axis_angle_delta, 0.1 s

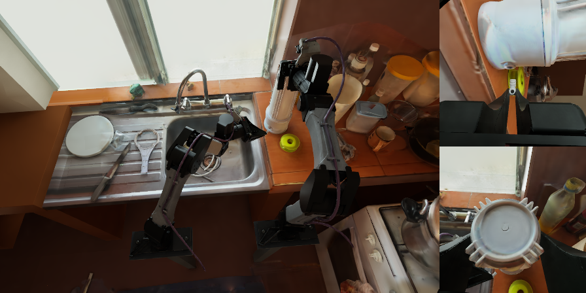R 463 -274 504, 97 5 -24, 6 -100 1, 82. L 401 -202 239, 30 -95 -12, -19 -19 96, 9. Camera -162 12 1085, 52 -2 -86, -8 -100 -2

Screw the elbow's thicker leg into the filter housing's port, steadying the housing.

right position: -0.3 0.0 -3.0; rotation: 0.06 1.00 0.07 4.3; gripper: 4.1
left position: 0.2 -0.4 -0.5; rotation: -0.35 0.91 -0.22 4.2; gripper: 0.0
